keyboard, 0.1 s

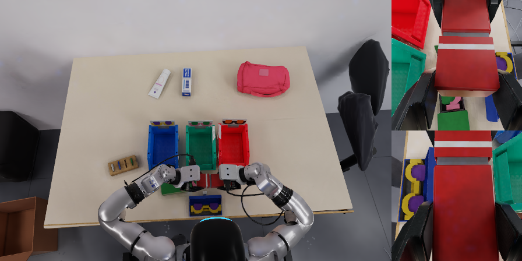R 85 922 213, -71 71 -3, -3 1 100, 45. L 17 916 211, 78 62 2, 3 -1 -100, 45. Camera 1035, 0 91 41, 100 0 0

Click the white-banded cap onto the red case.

R> x45 L> d2 x45
